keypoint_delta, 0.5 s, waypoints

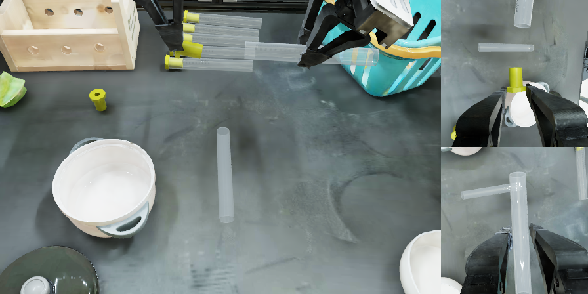R 99 255 338, -48 87 5, 8 -1 100, 18. L -45 253 350, 33 86 -39, 8 -44 -89, 21. Camera 426, 2 78 62, 100 -2 0

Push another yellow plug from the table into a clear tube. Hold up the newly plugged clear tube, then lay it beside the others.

R501485511503499505496500469 L528484497496507512498490474
